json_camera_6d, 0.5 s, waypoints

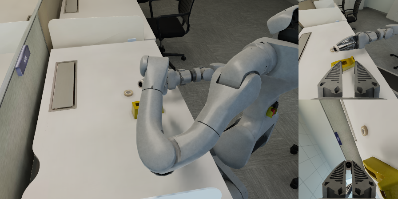R -23 -81 1271, -95 17 -27, 9 95 29, 22. L 24 -29 1170, 1 18 98, 100 9 -2, 52. Camera 860, 0 -78 -63
{"right": {"position": [-0.023, -0.081, 1.271], "rotation": [-0.304, -0.256, 0.917, 0.085, 0.952, 0.294], "gripper": 0.022}, "left": {"position": [0.024, -0.029, 1.170], "rotation": [0.088, -0.980, 0.177, 0.996, 0.086, -0.022], "gripper": 0.052}}

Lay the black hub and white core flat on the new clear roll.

{"right": {"position": [-0.068, -0.079, 1.343], "rotation": [0.175, 0.014, 0.984, 0.183, 0.982, -0.047], "gripper": 0.017}, "left": {"position": [0.039, -0.031, 1.190], "rotation": [-0.136, -0.976, 0.172, 0.980, -0.106, 0.171], "gripper": 0.054}}
